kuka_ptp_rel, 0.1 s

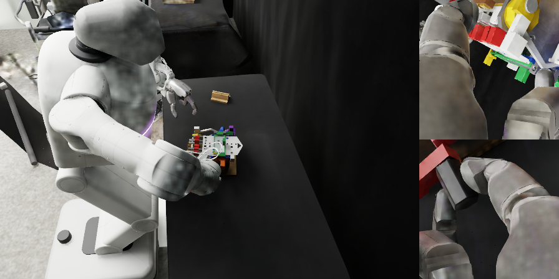R joints 115 -41 -66 105 95 -25 -26, 318 -98 89, 39 82 -43, 85 -14 50, 14, tips -42 -84 194, -41 -106 195, -24 -78 97, -5 -82 91, 16 -87 80. L joints 38 -78 3 110 -95 -40 13, 269 208 131, 9 -63 -77, 98 -6 17, 67, tips -54 57 200, -52 136 200, -25 77 99, -5 79 94, 14 83 85. Camera 259 -829 1058, 8 68 -73, 99 -12 0

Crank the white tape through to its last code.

R: PTP_REL {A1 1.02, A2 -0.62, A3 -0.30, A4 1.50, A5 0.13, A6 -0.40, A7 0.61}
R: GRIP(0.0)
L: GRIP(69.8)
